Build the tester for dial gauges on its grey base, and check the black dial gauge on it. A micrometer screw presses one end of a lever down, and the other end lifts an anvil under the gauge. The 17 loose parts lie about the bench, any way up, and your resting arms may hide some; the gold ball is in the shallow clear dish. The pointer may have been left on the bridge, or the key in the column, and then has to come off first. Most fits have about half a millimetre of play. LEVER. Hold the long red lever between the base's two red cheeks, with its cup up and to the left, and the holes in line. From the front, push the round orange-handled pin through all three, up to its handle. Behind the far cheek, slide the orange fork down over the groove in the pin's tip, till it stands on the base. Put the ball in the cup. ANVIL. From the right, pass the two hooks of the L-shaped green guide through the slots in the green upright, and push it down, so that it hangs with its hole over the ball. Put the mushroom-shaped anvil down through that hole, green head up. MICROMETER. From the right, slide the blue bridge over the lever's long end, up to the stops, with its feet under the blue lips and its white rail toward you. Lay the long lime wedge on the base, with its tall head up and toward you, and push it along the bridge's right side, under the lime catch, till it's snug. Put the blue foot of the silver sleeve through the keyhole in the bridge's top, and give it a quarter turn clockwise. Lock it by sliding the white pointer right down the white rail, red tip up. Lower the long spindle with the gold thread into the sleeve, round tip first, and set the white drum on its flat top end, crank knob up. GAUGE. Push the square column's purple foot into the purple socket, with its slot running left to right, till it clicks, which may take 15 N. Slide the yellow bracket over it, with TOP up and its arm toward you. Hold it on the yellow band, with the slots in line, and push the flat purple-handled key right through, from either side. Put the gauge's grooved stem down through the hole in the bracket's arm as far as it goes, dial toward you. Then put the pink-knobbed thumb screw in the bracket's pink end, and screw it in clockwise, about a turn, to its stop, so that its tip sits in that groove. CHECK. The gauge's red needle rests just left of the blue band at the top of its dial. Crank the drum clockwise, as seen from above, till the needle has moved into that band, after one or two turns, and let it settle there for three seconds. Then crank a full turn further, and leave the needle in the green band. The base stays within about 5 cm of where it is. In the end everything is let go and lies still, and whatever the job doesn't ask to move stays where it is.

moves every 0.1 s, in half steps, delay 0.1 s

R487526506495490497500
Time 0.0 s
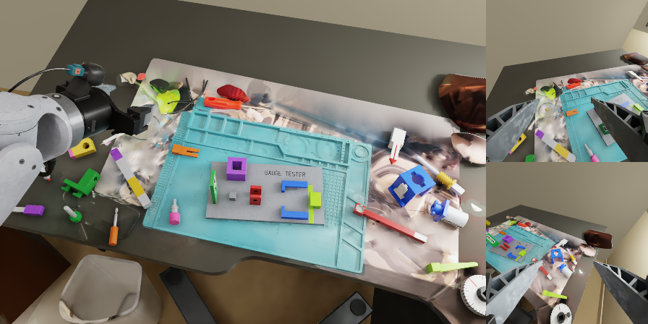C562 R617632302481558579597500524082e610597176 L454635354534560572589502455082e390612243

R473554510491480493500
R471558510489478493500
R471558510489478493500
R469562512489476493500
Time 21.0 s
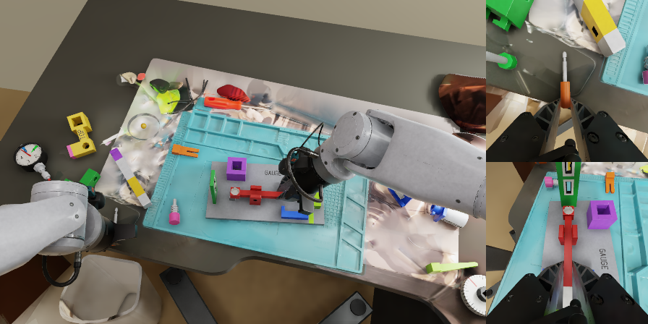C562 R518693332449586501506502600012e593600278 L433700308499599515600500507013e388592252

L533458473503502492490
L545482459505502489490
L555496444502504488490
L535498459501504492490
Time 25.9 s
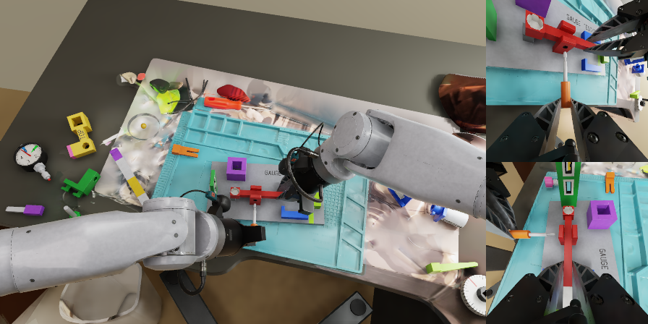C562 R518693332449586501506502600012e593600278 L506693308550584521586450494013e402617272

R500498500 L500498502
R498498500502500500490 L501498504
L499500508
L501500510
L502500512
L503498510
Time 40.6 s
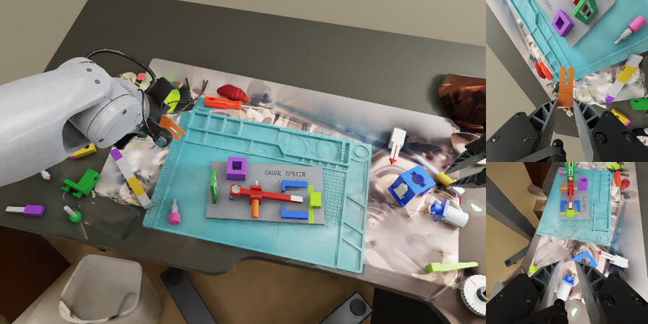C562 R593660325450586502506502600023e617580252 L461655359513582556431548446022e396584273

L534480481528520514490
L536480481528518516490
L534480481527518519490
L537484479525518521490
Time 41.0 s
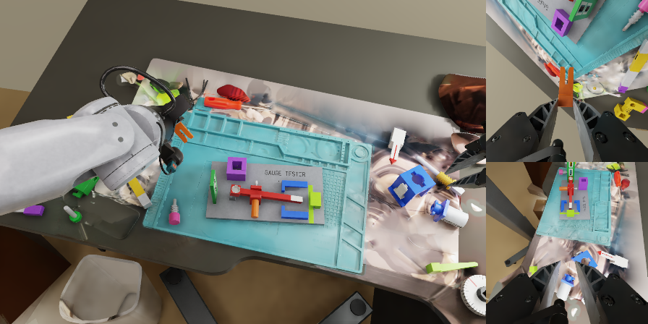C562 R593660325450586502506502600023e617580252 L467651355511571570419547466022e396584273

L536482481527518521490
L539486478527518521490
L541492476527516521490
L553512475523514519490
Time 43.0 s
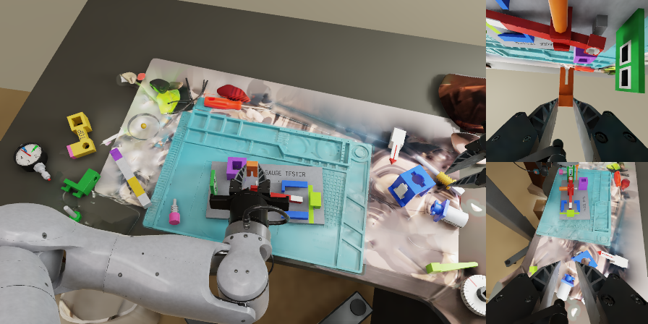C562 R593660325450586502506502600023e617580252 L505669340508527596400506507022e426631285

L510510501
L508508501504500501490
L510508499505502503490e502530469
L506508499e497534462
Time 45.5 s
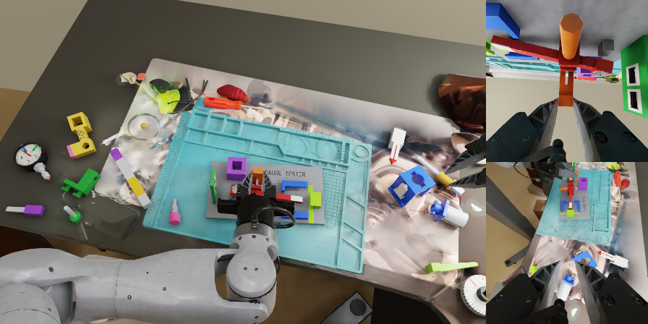C562 R593660325450586502506502600023e617580252 L508676341509532594400505508022e427642273

L497518496
L500514498
L500516498e501514480
L500518498e501516476
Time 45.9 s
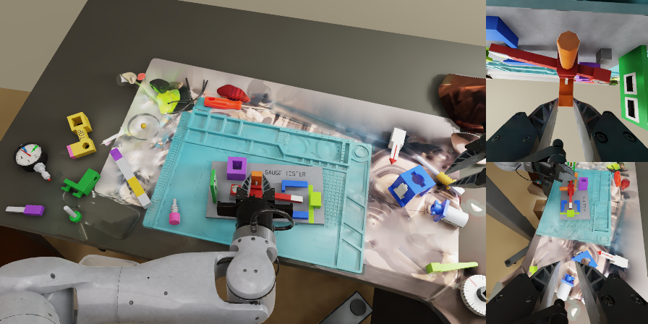C562 R593660325450586502506502600023e617580252 L508679341509532594400505508022e427644270

L500520498
L500518498
L500516498
L499516496
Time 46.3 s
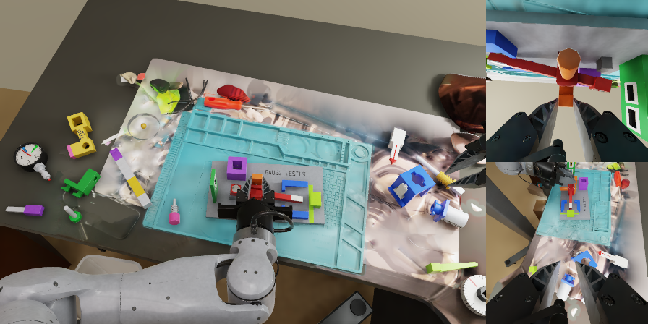C562 R593660325450586502506502600023e617580252 L508681341509533594400506507022e427646267

L499516496e501512478
L499512496e499510480
L497508496
L500506498
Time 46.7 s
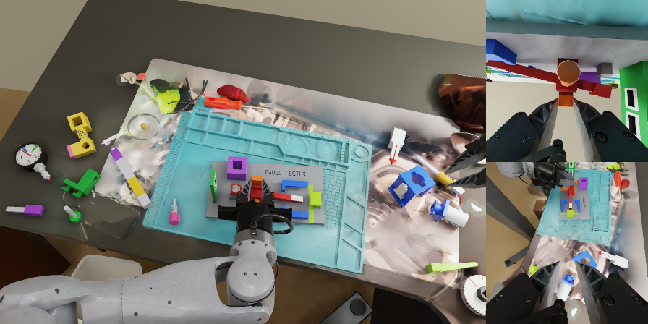C562 R593660325450586502506502600023e617580252 L508683340509532594400505507022e428647265

L500506498
L500506498
L499506496
L500504498
L500504498
L500504498498500500514
L500504498498500500512
L498504498498500500510
hold
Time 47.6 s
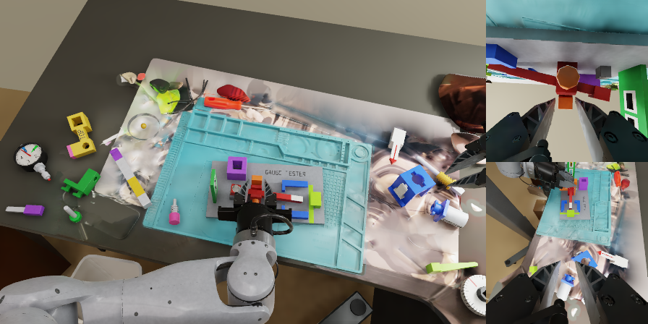C562 R593660325450586502506502600023e617580252 L508684340509534594400505507032e428647265

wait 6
L499490478
L496482454
L472468441490502501500
L448454443480502503500
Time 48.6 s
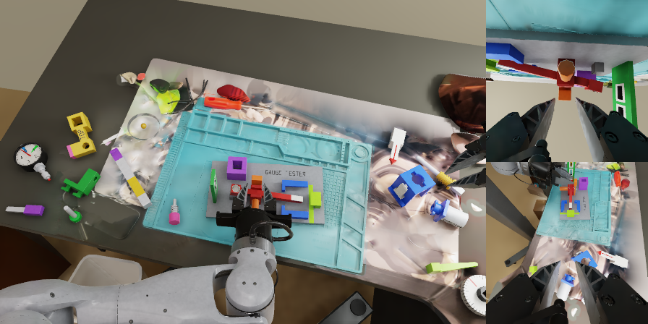C562 R593660325450586502506502600023e617580252 L505680333509536593400505508032e423645263

L424434462476502503500e418456473
L414426476473502506500e414440476
L413444502475502506512
L424464521478502503512
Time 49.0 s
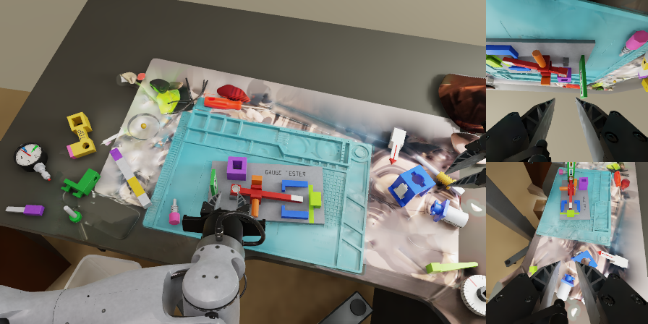C562 R593660325450586502506502600023e617580252 L490669327509555583400503509037e409636260

L425474530478500505507
L455478522490500503500
L458486532492500503500
L453506537480502505500
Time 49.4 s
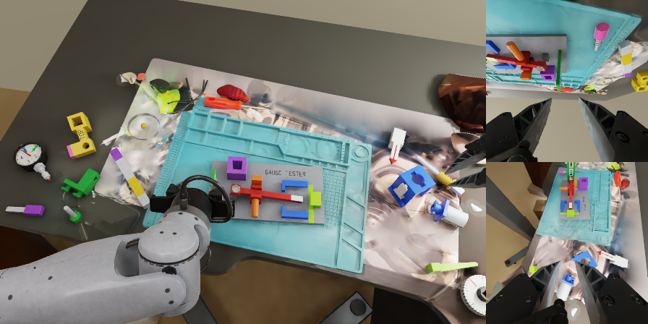C562 R593660325450586502506502600023e617580252 L480667331510565575401503511043e400623261

L433498554481500507500
L451496541488498504500
L449496541488498504500
L449506541480502503500
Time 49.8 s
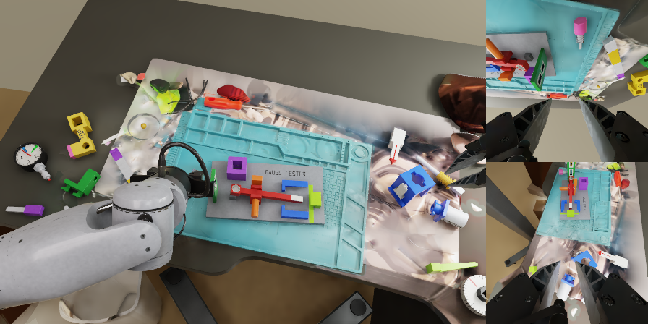C562 R593660325450586502506502600023e617580252 L471668338509575565401502512043e396615261

L433500554480500505500
L451498539488498504500
L453500541488498504500
L453510543480502503500
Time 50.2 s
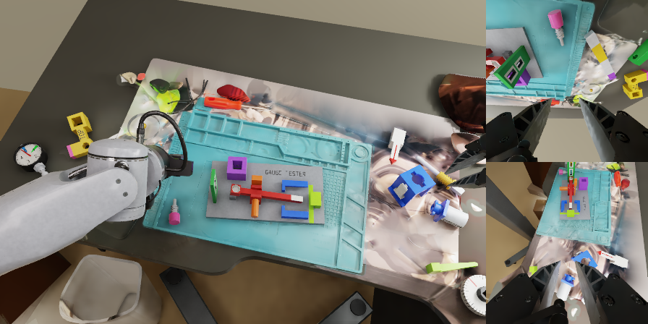C562 R593660325450586502506502600023e617580252 L461669345508583555401500514043e395611263

L443508558480500503500
L461504542488500502500
L472514544492498501500
L475530550488500502500e521508535
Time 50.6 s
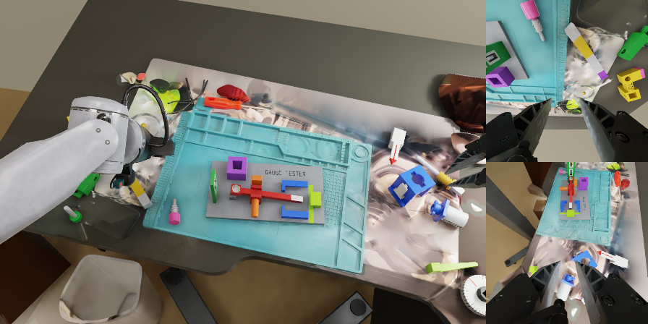C562 R593660325450586502506502600023e617580252 L452671355506589546401499515043e397612267

L472538558486500500500e526506545
L480522543492500501500
L480524543492500501500
L479534549488502502500
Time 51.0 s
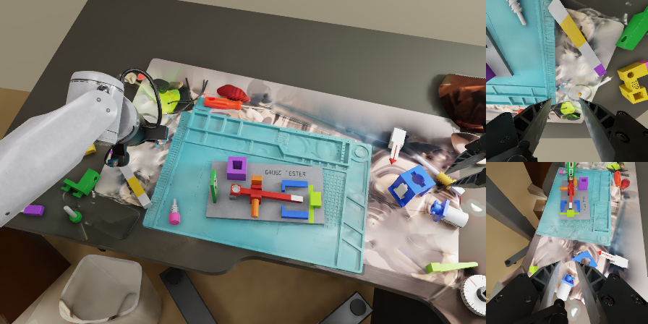C562 R593660325450586502506502600023e617580252 L448677364506592539401500516043e401613274

L473538556486500502500e535496552
L485526540490500499500e526482543
L481518537494500503500
L485520534494500503500
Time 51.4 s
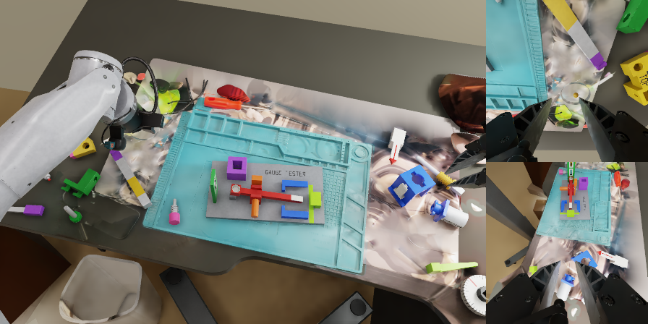C562 R593660325450586502506502600023e617580252 L444683373506595532401501517043e407612281

L486520528492500503500
L487514524
L487510522496500503500
L492510515e515480522
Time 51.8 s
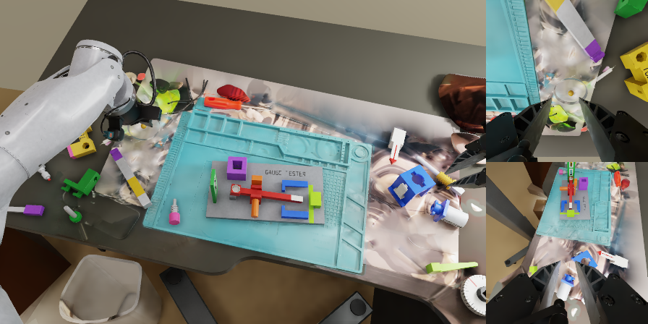C562 R593660325450586502506502600023e617580252 L442687377506596528401501517043e411609287

L492508513
L492506513498500502500
L494508513496500501500
L495508511e517480520
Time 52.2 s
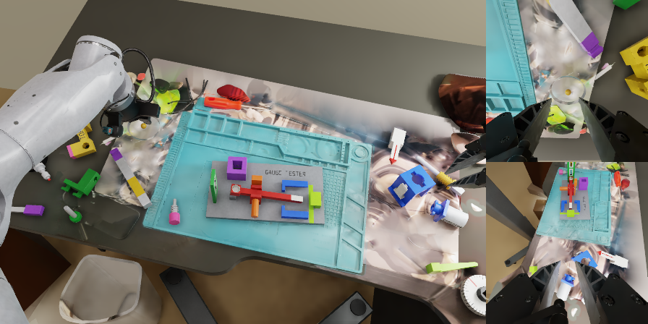C562 R593660325450586502506502600023e617580252 L441688380506596526402501517043e413606290

L493506509e512476516
L493502507
L496500503
hold
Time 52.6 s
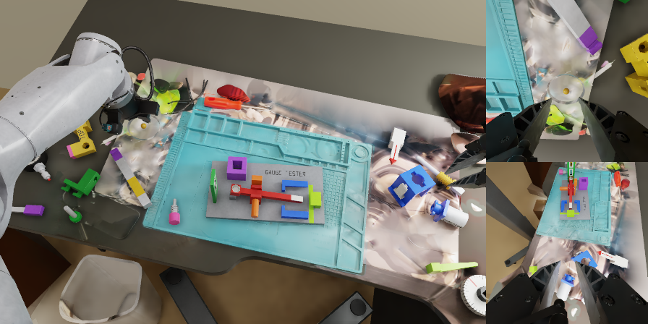C562 R593660325450586502506502600023e617580252 L440689381506596526401501517043e415604292

hold
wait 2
L499518504498500500490
L499530508498500500490
L501534508498500502494
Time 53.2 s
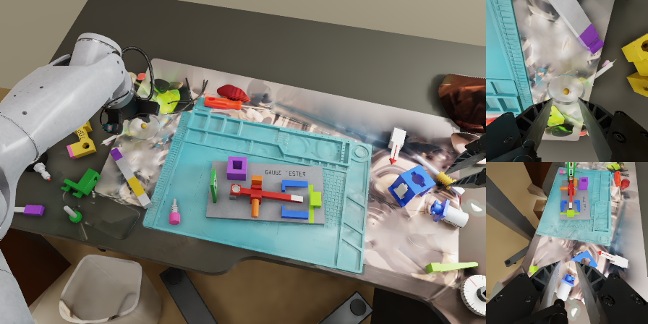C562 R593660325450586502506502600023e617580252 L440691382506597525402501517035e417604293

L501524504
L500520502e512488511
L498518502e512484511
L495514505
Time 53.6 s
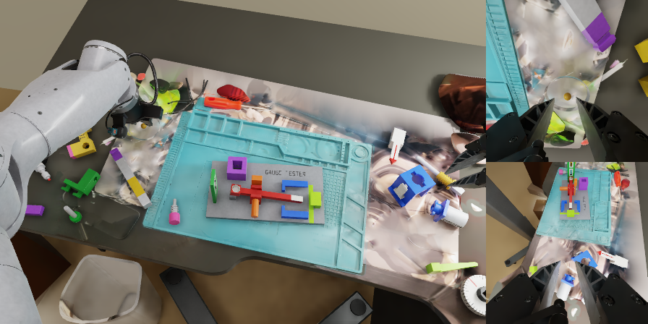C562 R593660325450586502506502600023e617580252 L440696383505597525401501517034e420605295

L501512504
L501514504
L500516502
L500514502
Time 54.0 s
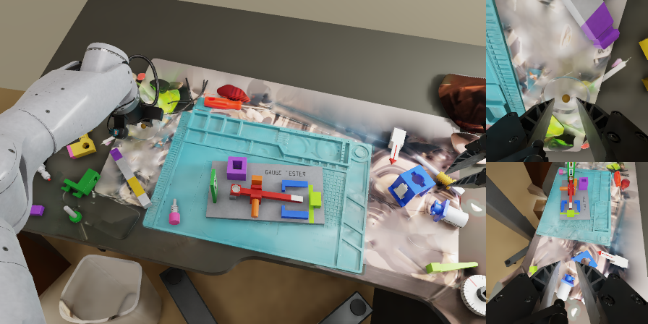C562 R593660325450586502506502600023e617580252 L440698384505597525401501517034e422604296

L500510500500500500466e507490507
L500506500500500500466e503488506
L496500501500502502479
L500498502500500500489
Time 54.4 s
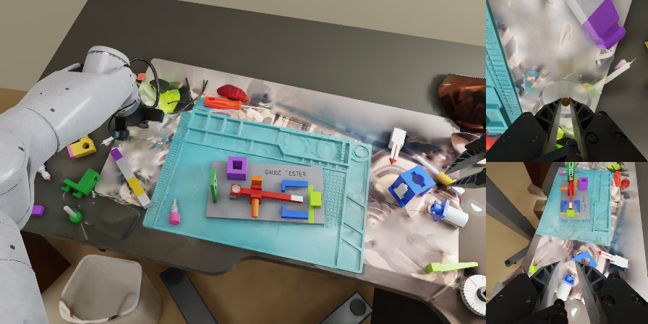C562 R593660325450586502506502600023e617580252 L440699384505597525402501517012e423604297

L500500500500500500489
L500500500500500500489
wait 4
L500470500
L500440500
L501404504
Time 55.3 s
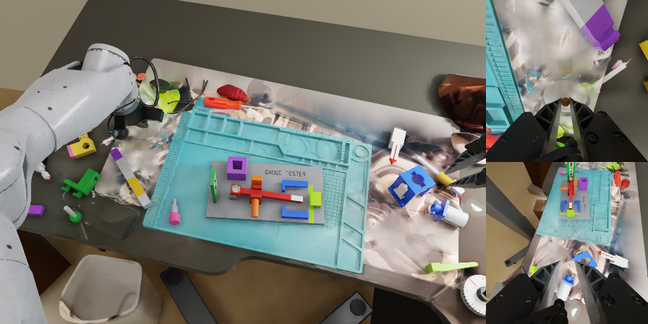C562 R593660325450586502506502600023e617580252 L440694383505597524402500517012e421600296

L501386504
L503374506e474426489
L503374506e485414492
L502378500
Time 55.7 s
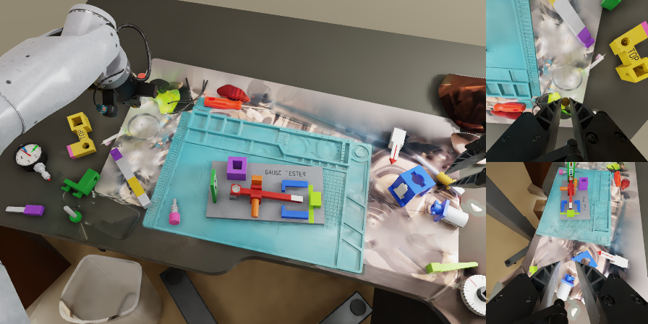C562 R593660325450586502506502600023e617580252 L441671383506597524402502517012e416589294

L507382493502496502490
L527424476502492502490
L545466461502488502490
L557494448498488500490e498462488
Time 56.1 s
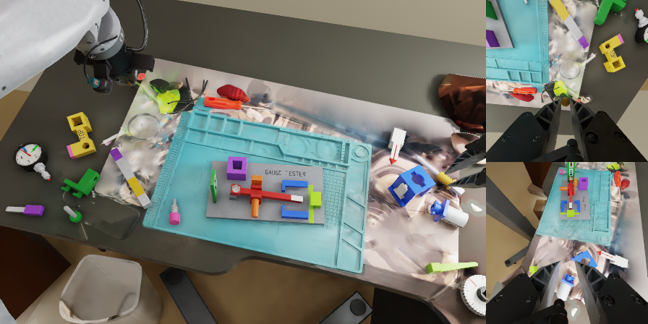C562 R593660325450586502506502600023e617580252 L446656379504596526401501511012e415575292

L536496467500494500490e505468493
L534496469501494504490
L545498459500486502490
L560500449498488500490
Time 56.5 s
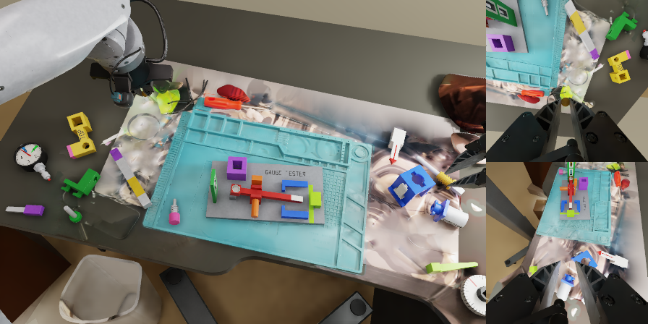C562 R593660325450586502506502600023e617580252 L455655371501596526400501502012e415570290

L539500464500494500490
L540500466500494500490
L547500457500488500490
L558500450498488500490
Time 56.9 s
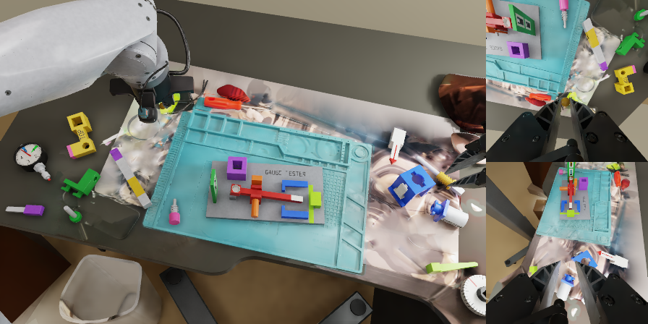C562 R593660325450586502506502600023e617580252 L463656363499596526400501494012e416568290

L542498466498492500490
L542496468500492500490
L551498459502488500490
L562498451500490500490
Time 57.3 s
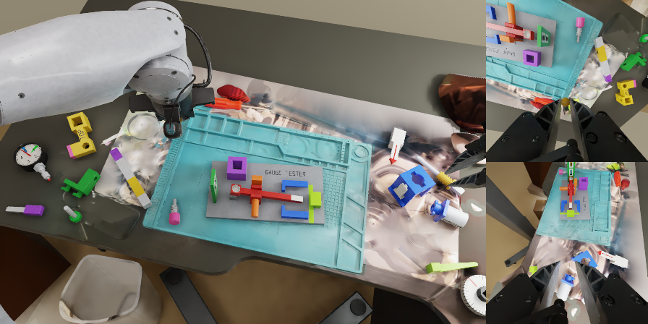C562 R593660325450586502506502600023e617580252 L472656356497596526401501485012e419566292

L544498466500494500490
L542498466500492500490
L549498457500488500490
L562498451500490500490
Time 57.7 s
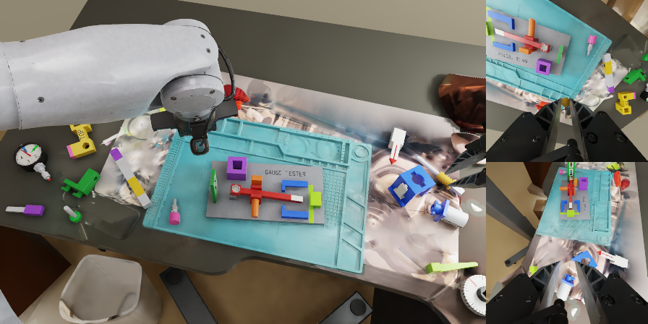C562 R592660325450586502506502600023e617580252 L481655348495596526403501477012e423565294

L544500466498494500490
L542508466498492500490
L549514459500488500490
L559518447500490500490
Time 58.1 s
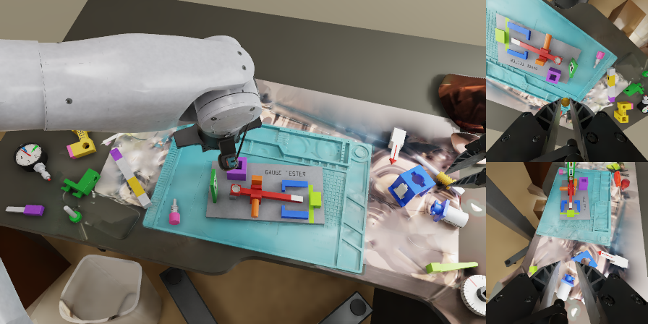C562 R592660325450586502506502600023e617580252 L491656341493596526405501469012e429564297

L538510467
L518534483
L505560493498498500490
L503576492
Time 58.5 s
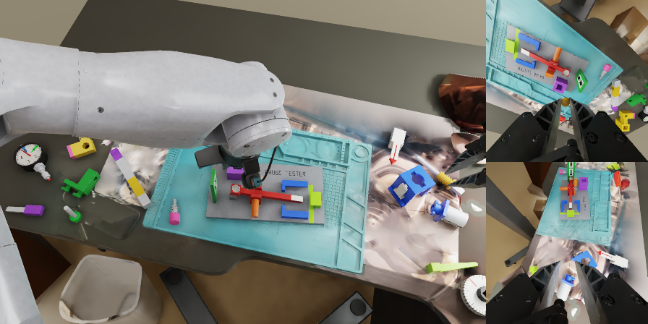C562 R592660325450586502506502600023e617580252 L496663336492596525406501467012e435566300

L501554494
L499544496
L500540500
L498540498
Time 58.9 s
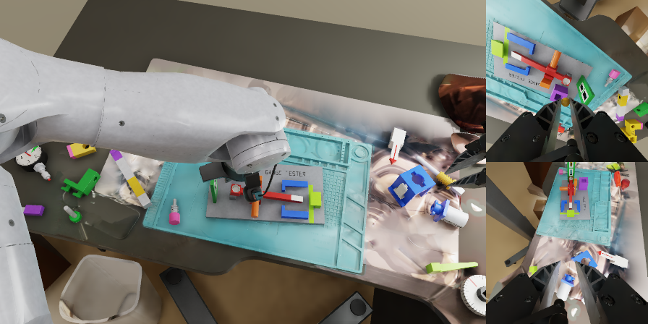C562 R592660325450586502506502600023e617580252 L496673336492597525406501466012e437571302

L500532498
L500526500
L500522500
L498518500
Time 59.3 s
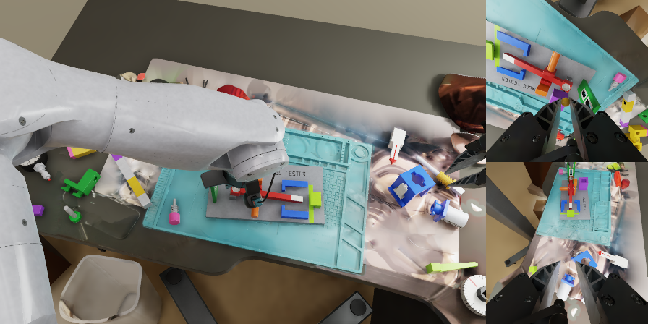C562 R592660325450586502506502600023e617580252 L496678336492597525406501466012e439574303

L498516498
L500516500
L500516500
L500514500
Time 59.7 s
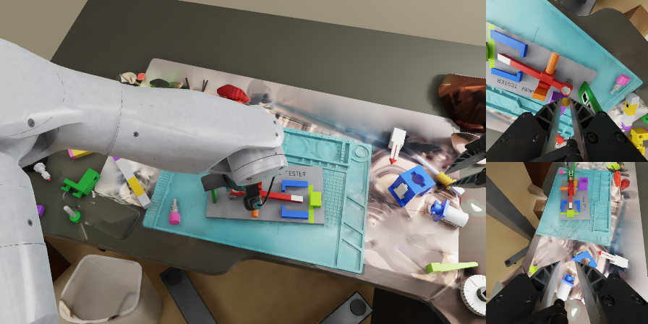C562 R592660325450586502506502600023e617580252 L496681336492597525406501466012e439575304

L498508500
L500504500
hold
hold
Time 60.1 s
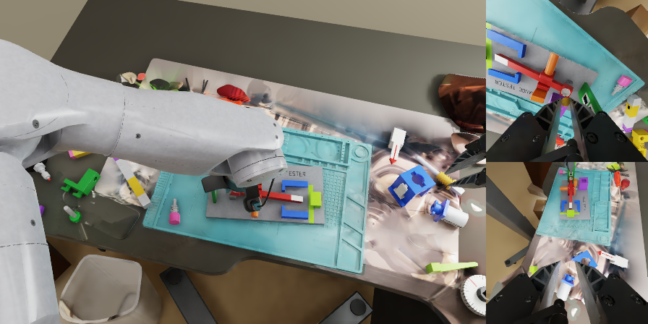C562 R592660325450586502506502600023e617580252 L496682336492597525406501466012e440576304

L498504500
L498506502502498500490
L498510502
L500512500
L500512498
L500512498
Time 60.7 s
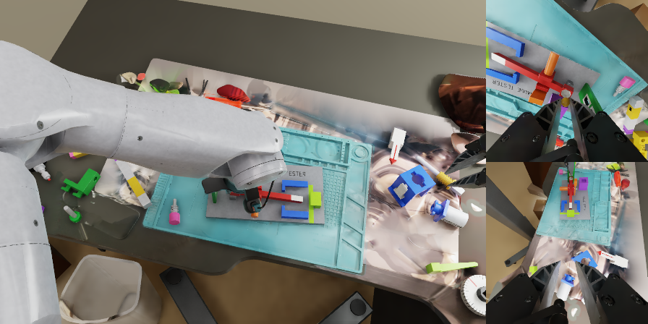C562 R592660325450586502506502600023e617580252 L496683336492596525406501466012e440577304

L498514500
L498512500
L500506500
hold
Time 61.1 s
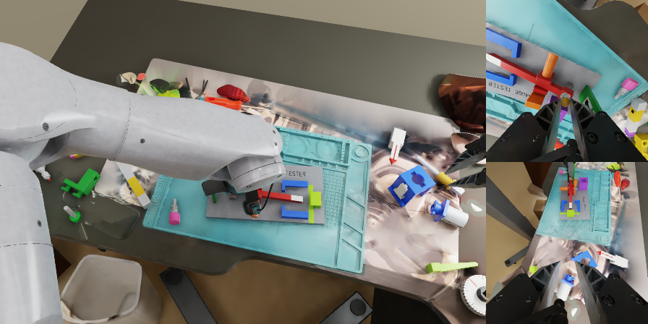C562 R592660325450586502506502600023e617580252 L496685336492596525406501466012e440578305

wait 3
L500502500500500500514
L500502500500500500505
hold
hold
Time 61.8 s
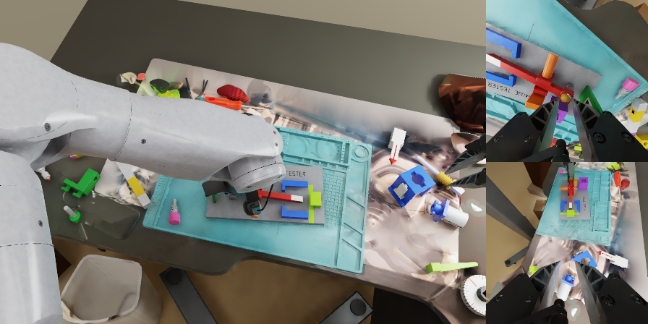C562 R592660325450586502506502600023e617580252 L496685336492596525406501466017e441578305

hold
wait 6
L501476494
L502452488
L478428489500494500500
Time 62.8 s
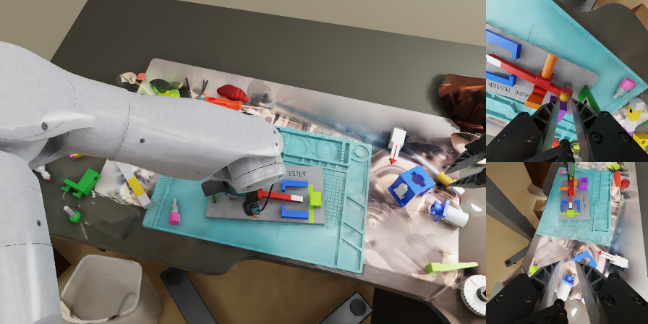C562 R592660325450586502506502600023e617580252 L496682335491596525406500465017e438575303

L453418494500486498500
L424422504500480498500
L408430509499476496500
L410454506500478498515
